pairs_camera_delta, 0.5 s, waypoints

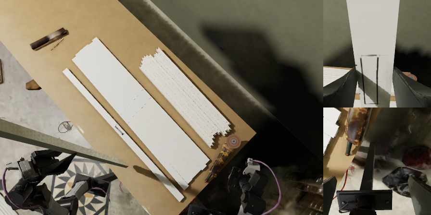R 396 369 1095, 12 -20 97, 96 27 -7, 87. L -338 158 775, 73 -67 -14, 59 72 -37, 41. Camera 1456, -1 -22 -97

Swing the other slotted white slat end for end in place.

R: position x=+0 y=+0 z=+0 rotation rx=+0.1 ry=+0.0 rz=+0.0 | L: position x=-16 y=-34 z=+16 rotation rx=-4.2 ry=+2.1 rz=-4.8 grip=-41
